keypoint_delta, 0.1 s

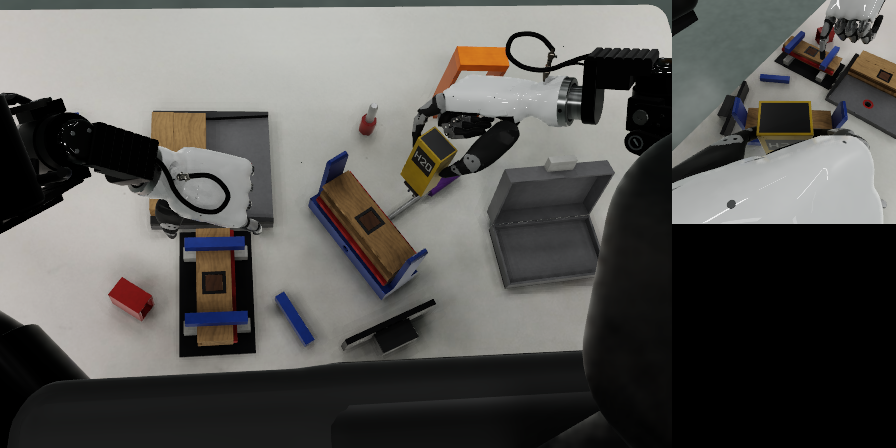R 215 693 396, -58 64 -50, -64 1 77, 39, tips -36 116 223, -30 171 204, -40 120 159, -60 125 150, -80 130 142. L -38 790 331, 3 99 -15, 100 -1 9, 89, tips 34 87 226, 23 195 200, 41 123 159, 61 128 151, 82 134 144. Camera 879, 13 91 40, 99 -14 0

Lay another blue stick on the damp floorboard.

R525493520474501532524500473t500500500i500499500l500500500 L500500500505500500496500499t500500500i500500500
